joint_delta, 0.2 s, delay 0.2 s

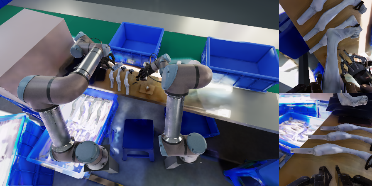R joints 87 -58 101 -126 -42 80, 602 -8 64, -5 74 -67, 100 8 0, 24. L joints 81 -66 82 -94 -132 -231, 589 167 234, -27 -64 -72, 77 -59 24, 37. Camera -180 22 1066, 53 -3 -85, -7 -100 -1

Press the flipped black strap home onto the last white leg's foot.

R502509500492501503501 L501505495512499480483
